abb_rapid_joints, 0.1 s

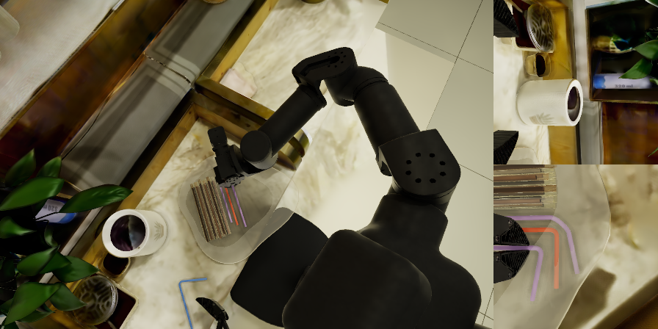R joints -67 -50 96 -119 -157 -25 -74, 355 -146 23, 0 0 -100, -66 -75 0, 5. L joints 72 12 8 -149 10 -2 -1, 270 232 175, 96 -13 -26, -14 -99 0, 105. Camera 211 0 950, 14 -24 -96, -87 -50 0
T_ROB_R: MoveAbsJ [-67.1,-49.8,96.2,-119.1,-157.0,-24.7,-74.2], vmax, fine, tool0;
T_ROB_R: g_MoveTo 4.6;
T_ROB_L: MoveAbsJ [71.7,12.4,7.6,-148.7,10.0,-2.4,-0.6], vmax, fine, tool0;
T_ROB_L: g_MoveTo 105.2;

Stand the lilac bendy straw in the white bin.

T_ROB_R: MoveAbsJ [-71.7,-51.7,95.5,-123.6,-159.9,-26.2,-77.4], vmax, fine, tool0;
T_ROB_R: g_MoveTo 0.0;
